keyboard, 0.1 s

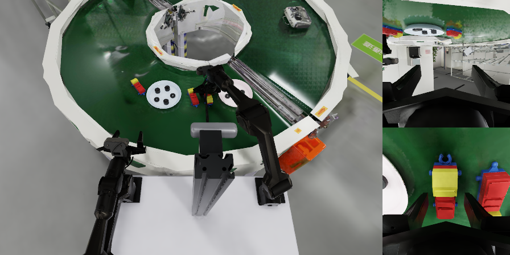R 95 907 671, -6 96 26, -97 0 -23, 55. L -241 799 394, 4 23 97, -100 -1 5, 86. Camera 936, 1 88 47, 100 -1 0

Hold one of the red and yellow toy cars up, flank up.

R> x2
